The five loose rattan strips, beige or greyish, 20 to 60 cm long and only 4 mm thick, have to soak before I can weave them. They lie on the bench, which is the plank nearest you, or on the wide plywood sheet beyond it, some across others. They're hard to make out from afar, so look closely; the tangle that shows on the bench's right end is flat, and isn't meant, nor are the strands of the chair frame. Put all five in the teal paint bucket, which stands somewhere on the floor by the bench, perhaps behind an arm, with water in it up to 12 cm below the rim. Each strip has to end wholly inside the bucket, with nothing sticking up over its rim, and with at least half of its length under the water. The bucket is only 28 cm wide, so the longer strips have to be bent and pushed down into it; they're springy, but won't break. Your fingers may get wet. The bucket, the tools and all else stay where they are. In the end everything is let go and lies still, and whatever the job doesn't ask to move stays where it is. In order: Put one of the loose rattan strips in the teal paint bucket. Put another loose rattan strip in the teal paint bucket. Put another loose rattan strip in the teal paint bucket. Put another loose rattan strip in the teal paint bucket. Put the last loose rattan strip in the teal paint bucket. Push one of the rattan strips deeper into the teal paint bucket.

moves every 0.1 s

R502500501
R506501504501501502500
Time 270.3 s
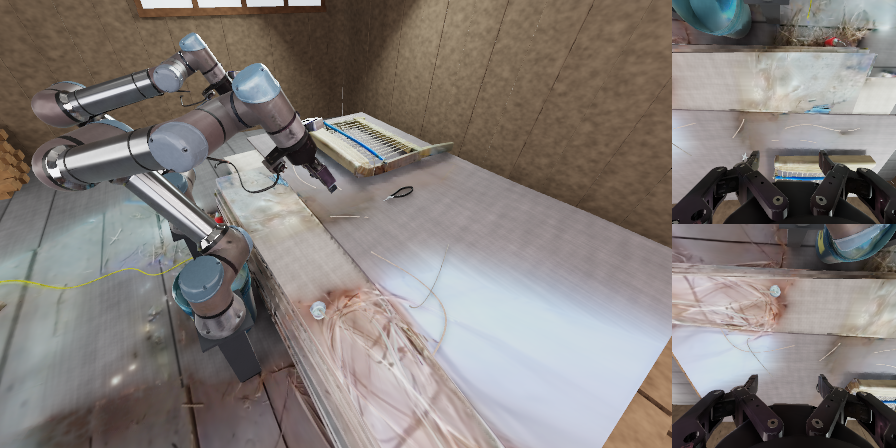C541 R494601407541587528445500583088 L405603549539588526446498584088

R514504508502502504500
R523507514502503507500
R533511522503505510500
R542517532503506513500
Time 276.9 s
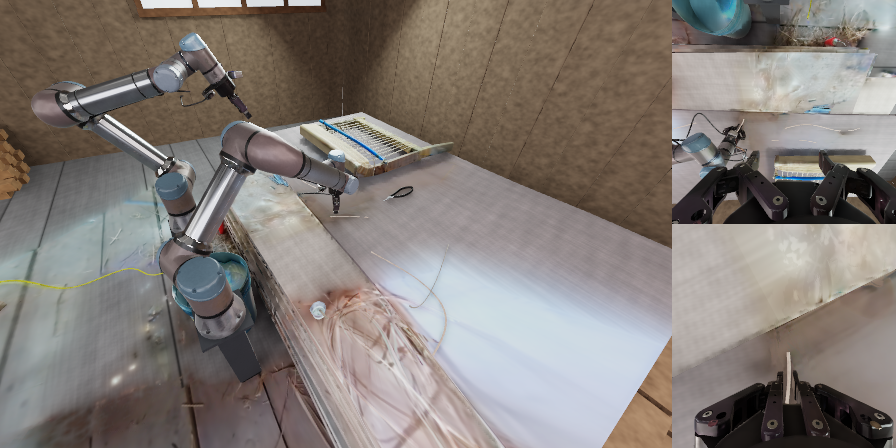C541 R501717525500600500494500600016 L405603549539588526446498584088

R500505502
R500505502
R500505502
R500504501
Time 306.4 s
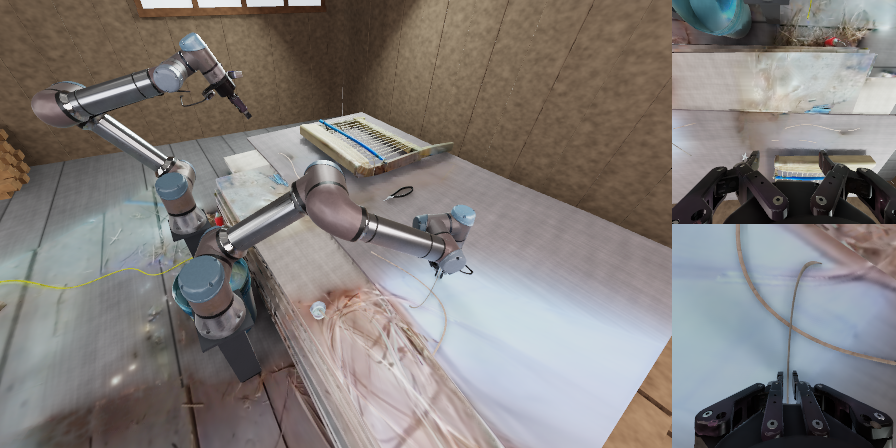C541 R605717421500600500415500552015 L405603549539588526446498584088

R500504500
R500504500
R500504500
R500504500
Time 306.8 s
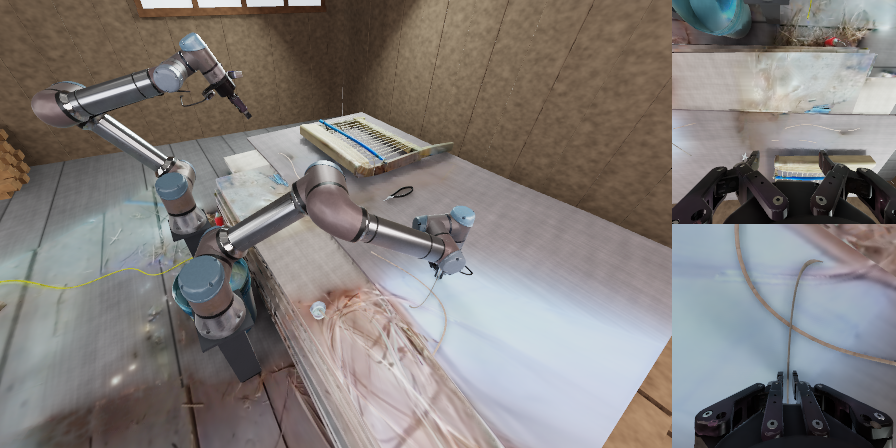C541 R605718421500600500415500552015 L405603549539588526446498584088

R500504500
R500505500
R500505500
R500505500
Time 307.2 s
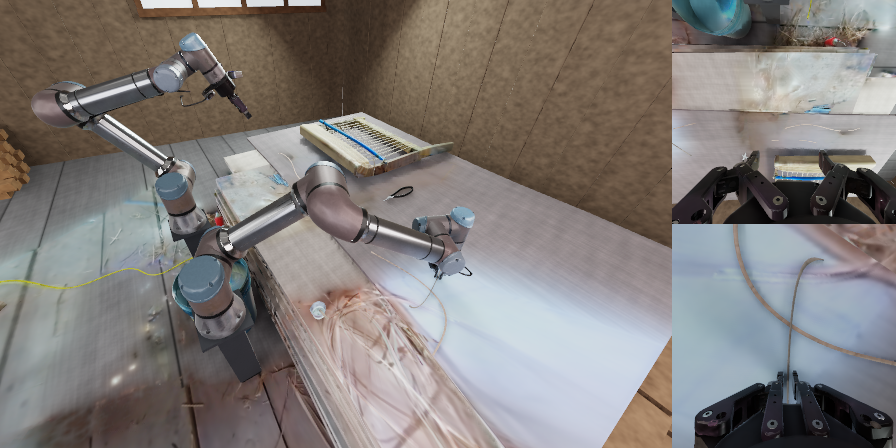C541 R605719421500600500415500552015 L405603549539588526446498584088

R500504500
R500504500
R500504500
R500504500
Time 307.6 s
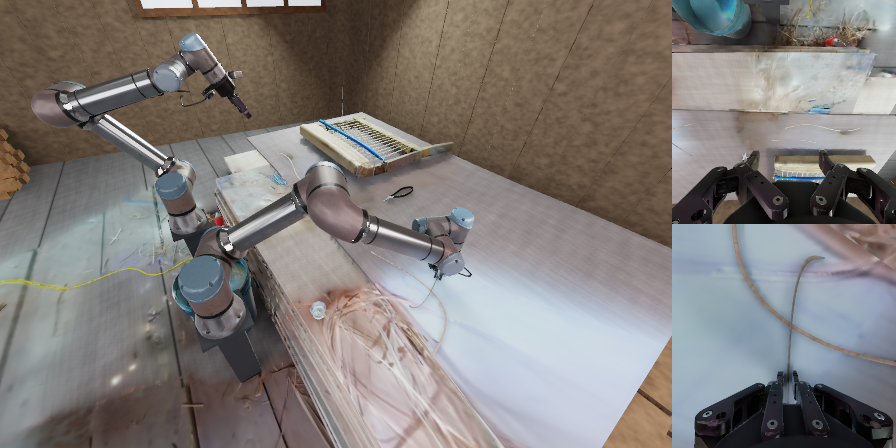C541 R605720421500600500415500552015 L405603549539588526446498584088

R500504500
R500505500
R500500500
hold
R499499500
R499498500
R499497500
R499496500
R499496500
R500495500
R501495501
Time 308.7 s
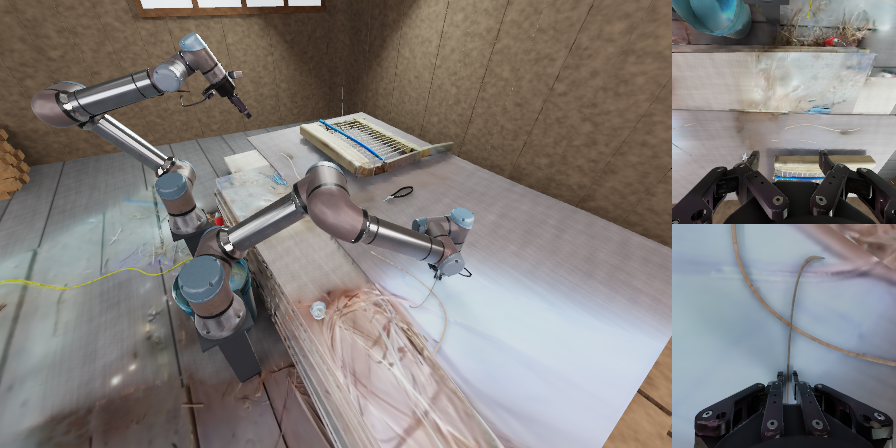C541 R605720421500600500415500552015 L405603549539588526446498584088

R501495501500500499485
R502495501500500499485
R502495501500500499485
R501495500
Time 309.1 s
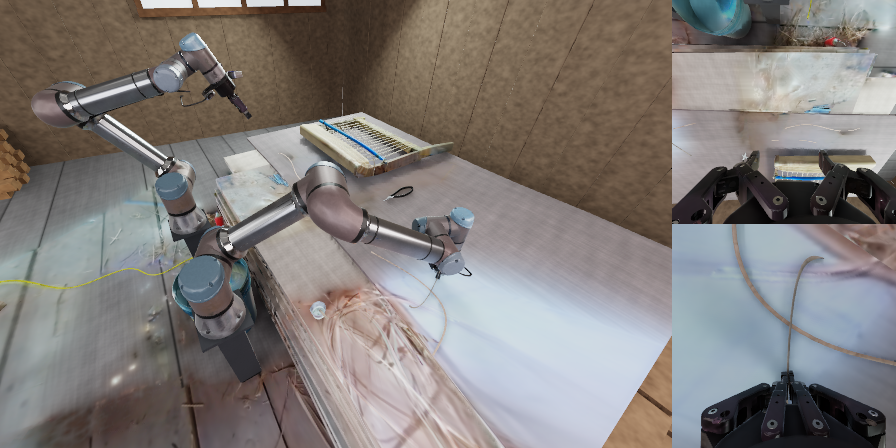C541 R605720421500600500414500552003 L405603549539588526446498584088

R501497500
R501497500
hold
hold
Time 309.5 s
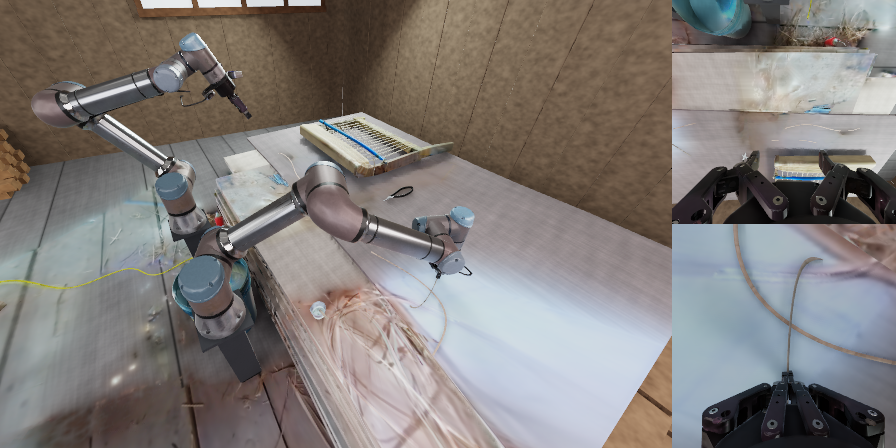C541 R606719421500600500415501552003 L405603549539588526446498584088

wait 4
R497478501
R495455502
R486434505
R479421509
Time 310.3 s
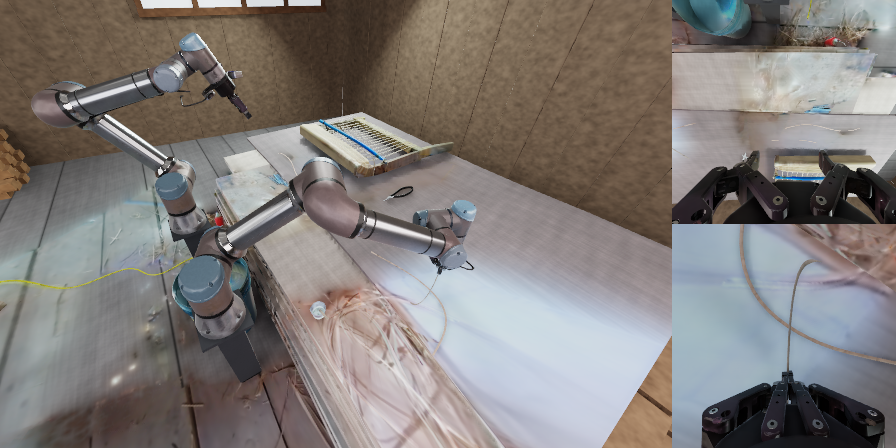C541 R605710422501600500415501552003 L405603549539588526446498584088

R469416513
R473436511
R468436513
R465436515
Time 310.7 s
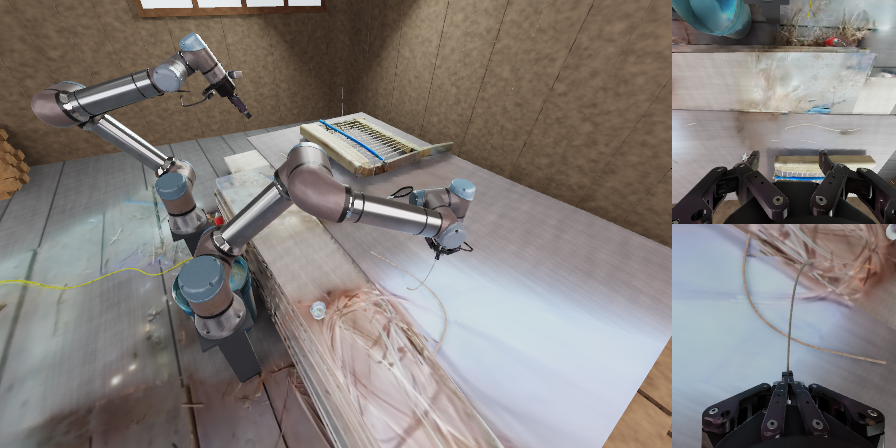C541 R598692425501600500415501552003 L405603549539588526446498584088

R460430517
R467444514
R476461509
R485478505
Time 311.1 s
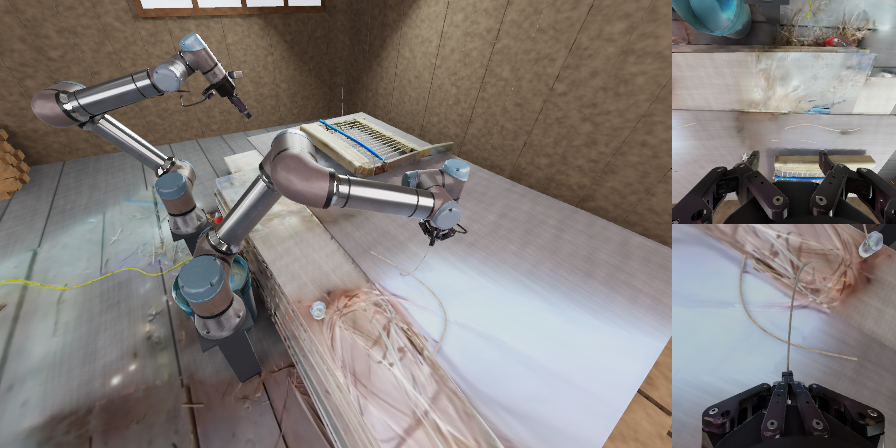C541 R591678428501600500415501552003 L405603549539588526446498584088

R492489502
R496496501
hold
R502504500
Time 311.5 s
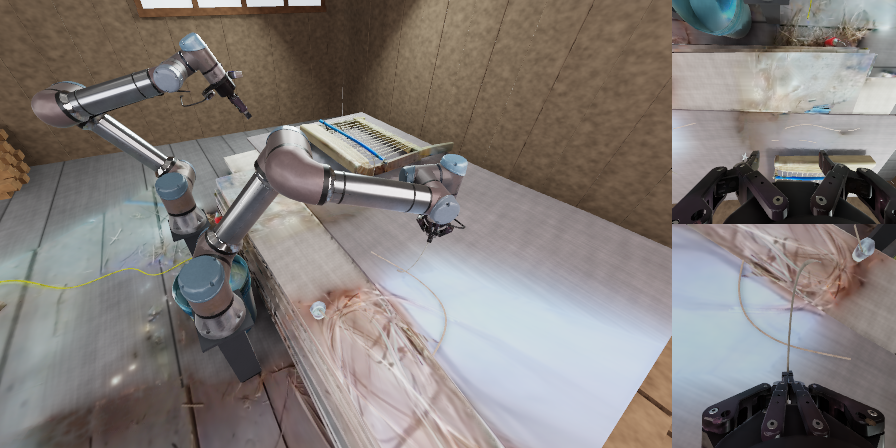C541 R588675429500600500415501552003 L405603549539588526446498584088

R503505499
R503505499
R503505499
R503504499
R502502499
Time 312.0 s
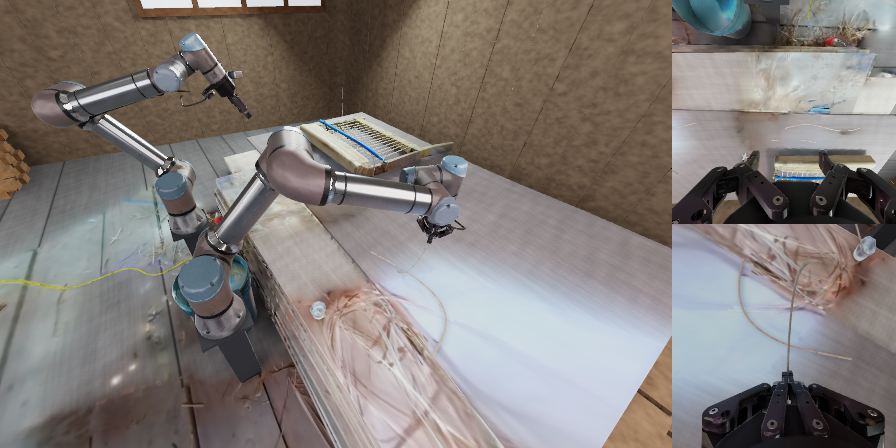C541 R589676429500600500415500552003 L405603549539588526446498584088

hold
hold
hold
hold
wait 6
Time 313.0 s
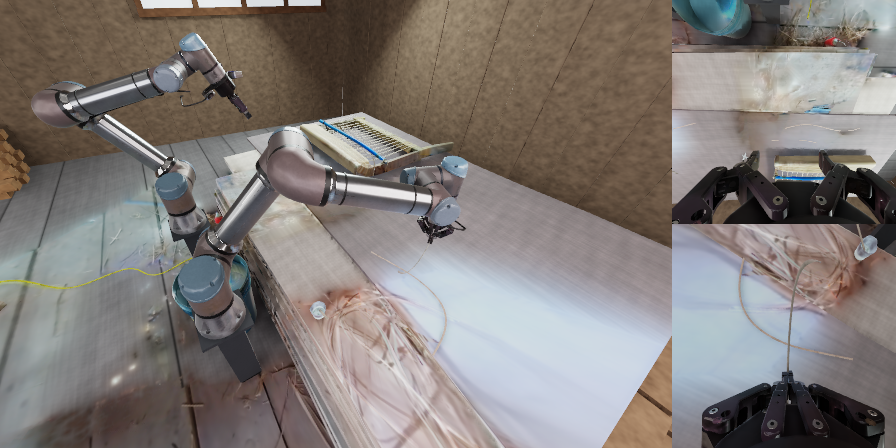C541 R589676429501600500415501552003 L405603549539588526446498584088

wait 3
R496500507500498500498
R482500524500493501498
R460501549500484501498
R431501578500473502498
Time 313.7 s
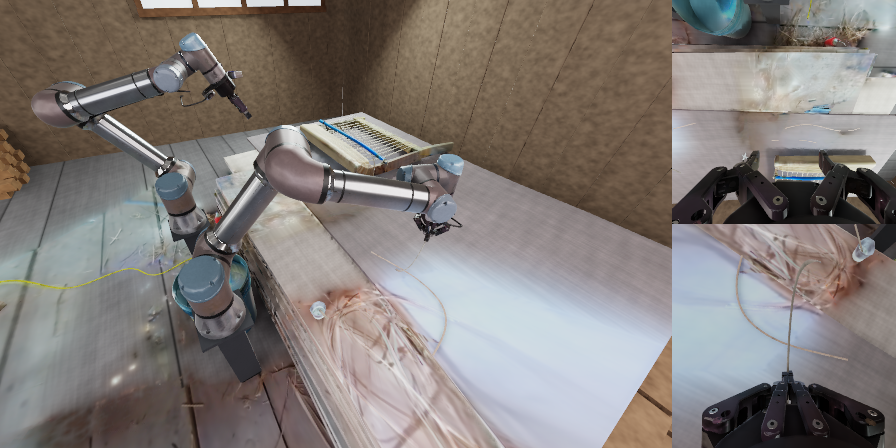C541 R585676434500600500412500547003 L405603549539588526446498584088

R397502605500462502498
R411502589500467502498
R382503601500459502498
R409503573500469502498
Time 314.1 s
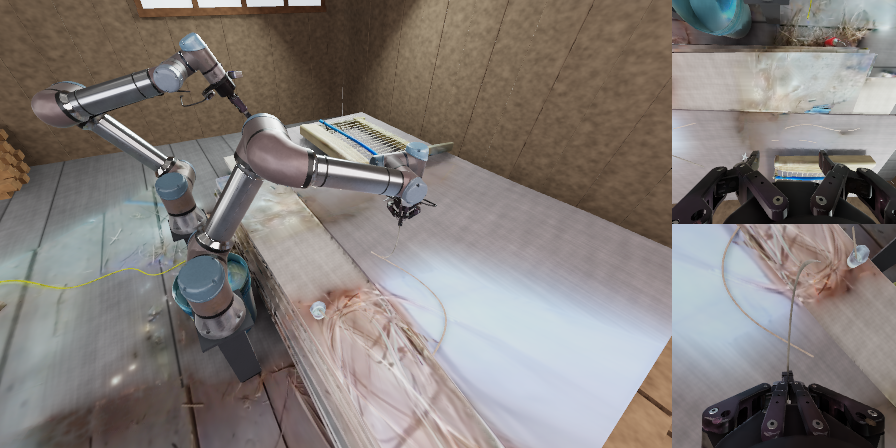C541 R562677457498600499402498520003 L405603549539588526446498584088

R373505585499459502498
R400504563499468502498
R358507573499456502498
R388506553499466502498
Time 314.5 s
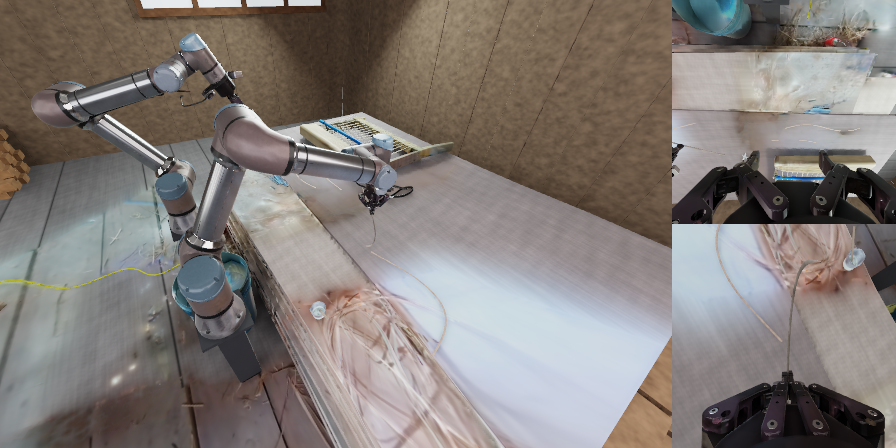C541 R534678475496600498401496489003 L405603549539588526446498584088

R344509557499453503498
R378508541499464502498
R334512538499451503498
R371510525500462502498
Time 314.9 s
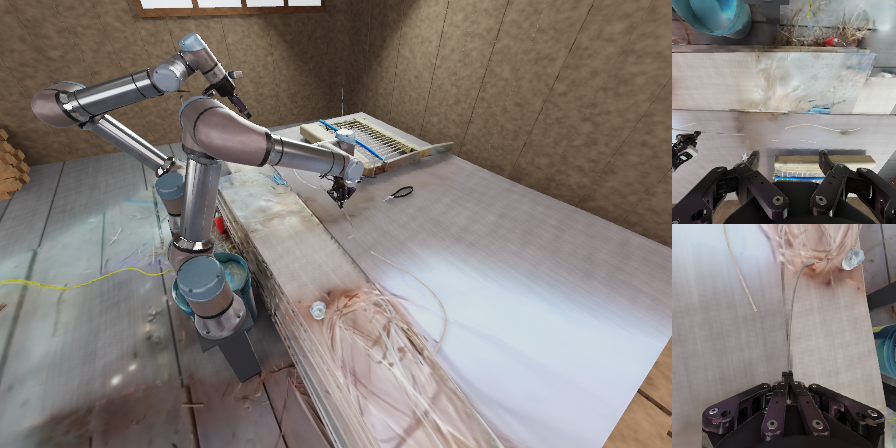C541 R501680487495600496410494456003 L405603549539588526446498584088

R330514515499450503498
R369511506499461502498
R332516491499449503498
R371513488499461503498
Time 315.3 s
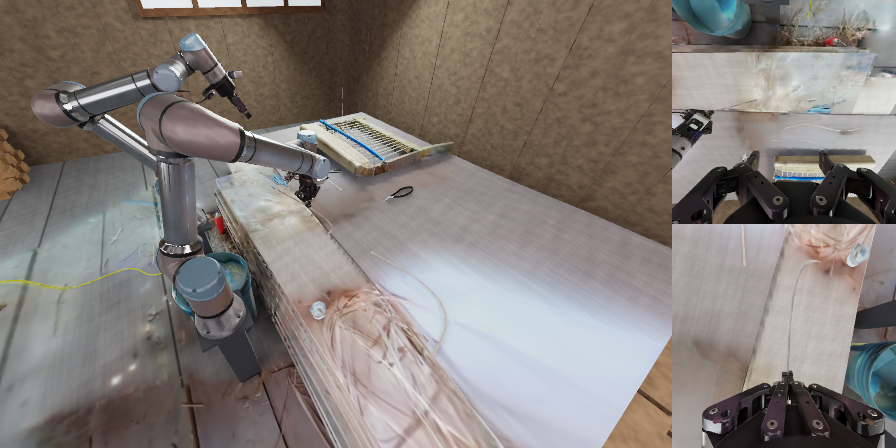C541 R464683490495600493433492427003 L405603549539588526446498584088

R340519468499449504498
R378515470499461503498
R353521448498450504498
R389517456499462503498
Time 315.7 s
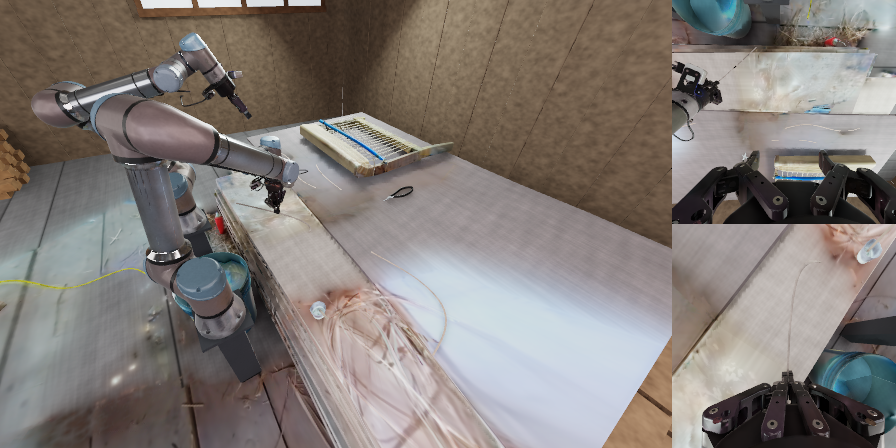C541 R431687482495599490464489407003 L405603549539588526446498584088

R371522432498452503498
R404517445499463502498
R391523422498455503498
R420518438499466502498
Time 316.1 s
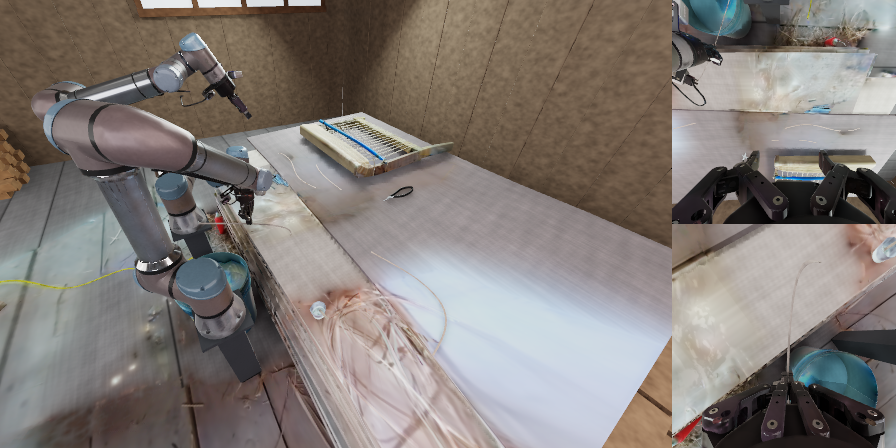C541 R403691468496599487498487401003 L405603549539588526446498584088

R412523417498459503498
R413526403498454503498
R432521419498463503498
R438523412498461503498
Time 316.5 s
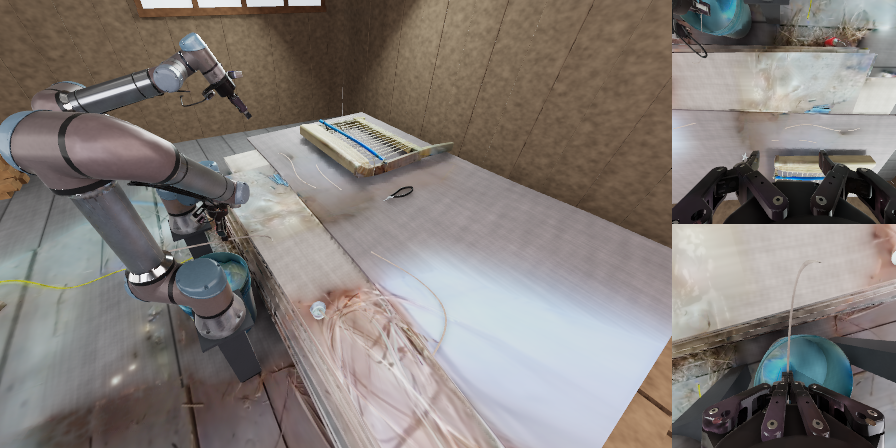C541 R383697448499599485532486406003 L405603549539588526446498584088

R449522415498464503498
R458520420498467502498
R469517435498473502498
R480511456499482501498
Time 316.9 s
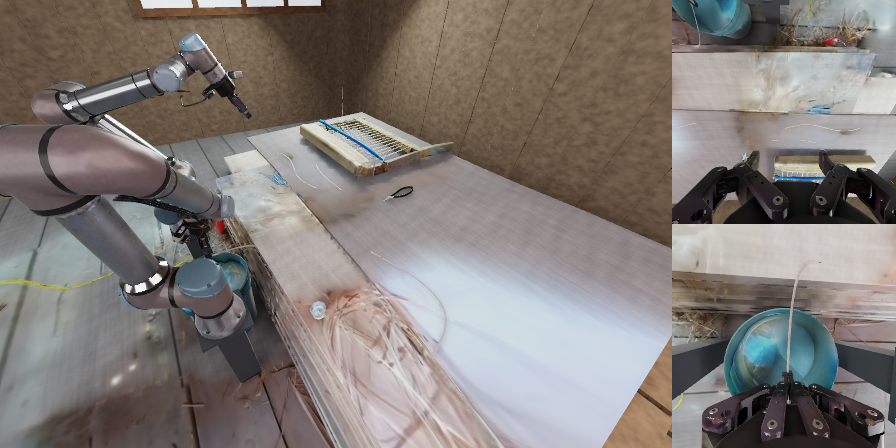C541 R372702429501599483556486418003 L405603549539588526446498584088

R489507474499489501498
R495504487500494500498
R498502494
R499501498
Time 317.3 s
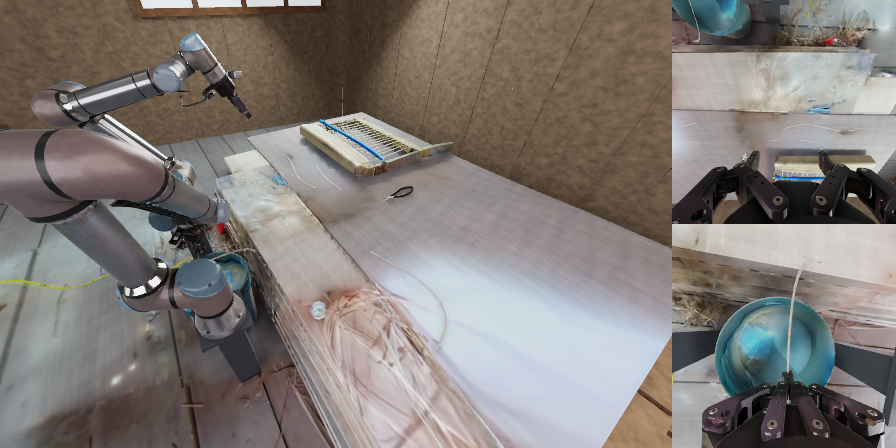C541 R370703424502598483562485423003 L405603549539588526446498584088

hold
hold
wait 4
R500506499499502500498
R500512497498503500498
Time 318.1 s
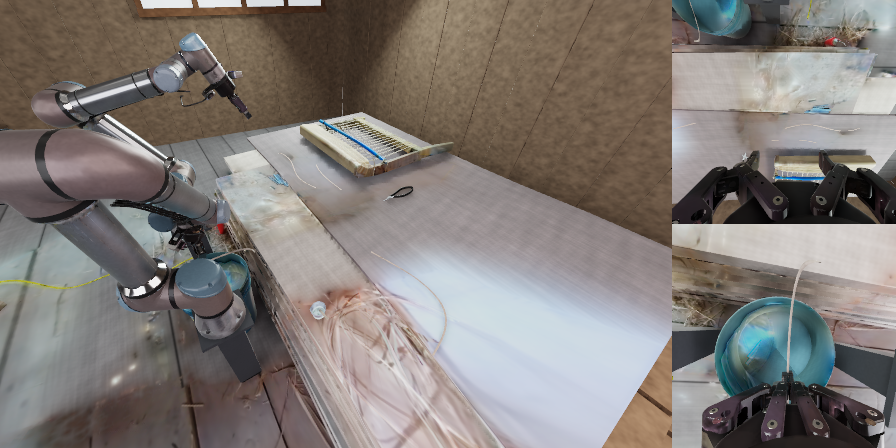C541 R370703424502599483562485423003 L405603549539588526446498584088

R501517496498504499498
R501521495498505499498
R501523494498505499498
R501524494498505499498
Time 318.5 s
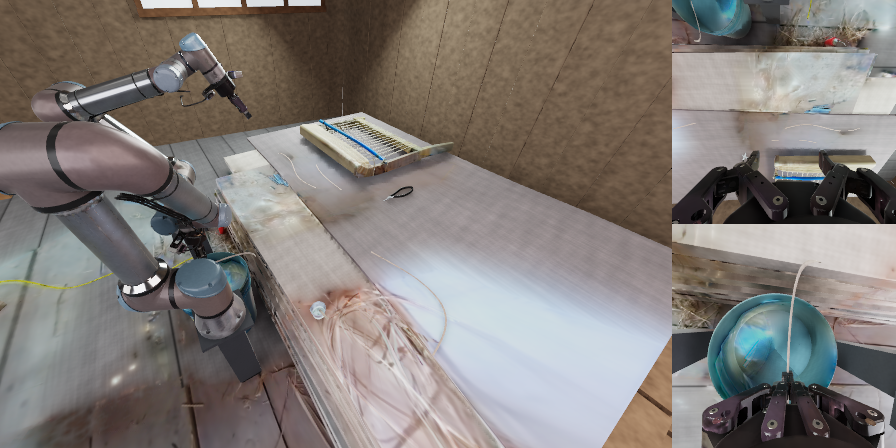C541 R370708423502598481559484421003 L405603549539588526446498584088

R501524494498506499498
R500519495498505499498
R500519495498505499498
R500520495498504499498
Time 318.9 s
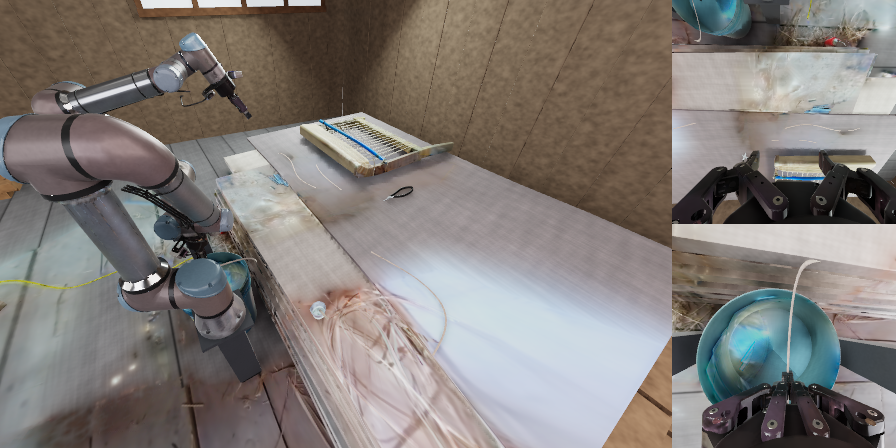C541 R371713422502598480556482419003 L405603549539588526446498584088

R500522495498505499498
R500523494498505499498
R500524494498505499498
R501524494498505498498
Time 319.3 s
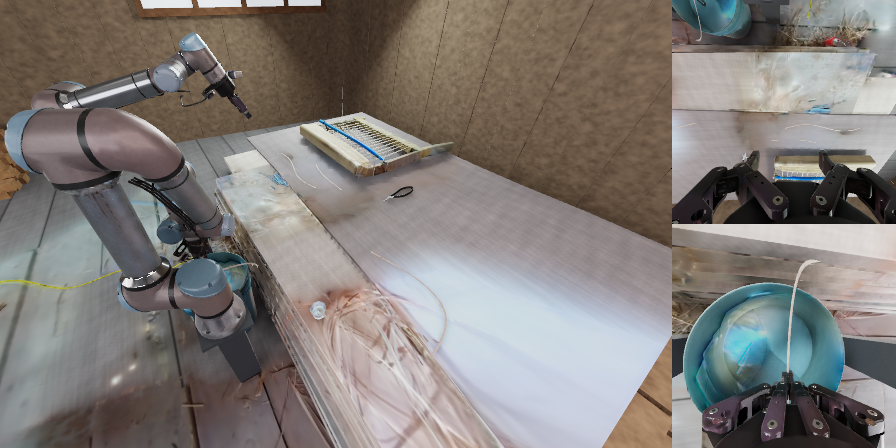C541 R371718421502598478552480417003 L405603549539588526446498584088

R501524494498505498498
R501520495498504499498
R501520495498504499498
R500520495498504499498
